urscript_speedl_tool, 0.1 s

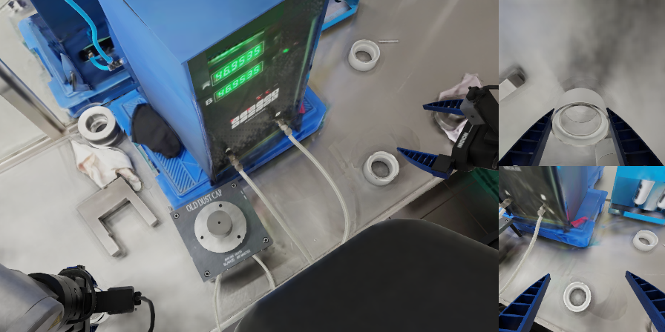R 312 678 314, -66 59 45, 57 0 83, 102. L -300 805 8, 0 100 1, 15 1 -99, 68. Camera 860, 0 94 34, 100 0 0

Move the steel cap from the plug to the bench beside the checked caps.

speedl(in_tool([0.000, 0.000, 0.000, 0.00, 0.00, 0.00]), a=5) # right
rq_move(0) # right
speedl(in_tool([-0.001, -0.009, 0.049, 0.04, 0.01, -0.03]), a=5) # left
rq_move(111) # left
